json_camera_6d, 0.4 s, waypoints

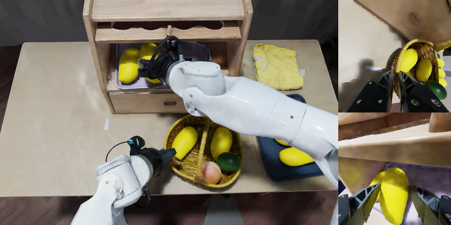R -48 -149 753, -50 -41 77, 87 -29 40, 59. L -8 130 809, 40 -9 91, 80 -45 -40, 11. Camera 870, 1 -41 -91
{"right": {"position": [-0.048, -0.149, 0.753], "rotation": [-0.060, -0.865, -0.498, 0.867, -0.293, 0.404], "gripper": 0.059}, "left": {"position": [-0.008, 0.130, 0.809], "rotation": [-0.442, -0.891, 0.108, 0.801, -0.446, -0.399], "gripper": 0.011}}

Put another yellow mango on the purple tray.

{"right": {"position": [-0.050, -0.149, 0.766], "rotation": [-0.061, -0.865, -0.498, 0.866, -0.293, 0.404], "gripper": 0.072}, "left": {"position": [-0.008, 0.130, 0.809], "rotation": [-0.443, -0.890, 0.107, 0.801, -0.446, -0.399], "gripper": 0.000}}
